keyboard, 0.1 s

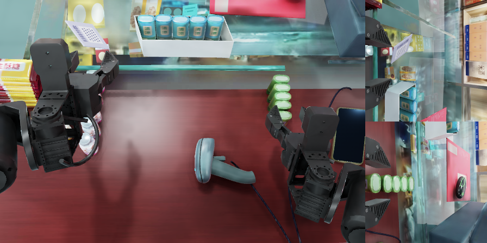R 258 753 322, 4 58 81, 100 0 -5, 55. L -165 635 386, 0 56 83, 100 0 1, 56. Camera 868, 2 93 37, 100 -2 0

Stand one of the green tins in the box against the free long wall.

L> a5 f1 s3
